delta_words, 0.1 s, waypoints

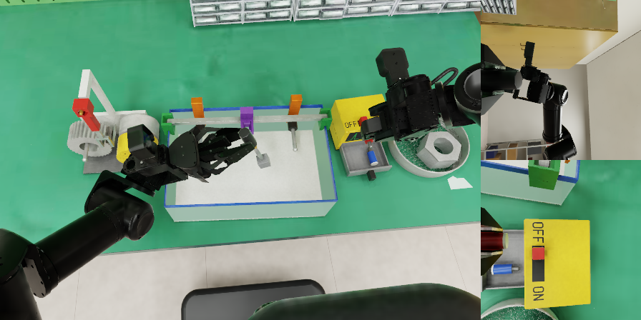R 303 714 396, -6 96 26, 99 2 14, 18. L 9 577 304, 94 -31 18, 19 1 -98, 20. Camera 862, 0 91 42, 100 0 0

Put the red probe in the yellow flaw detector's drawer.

R right 12 down 52 near 2 tipnear 1 close 18 L right 0 tipaway 0 close 20
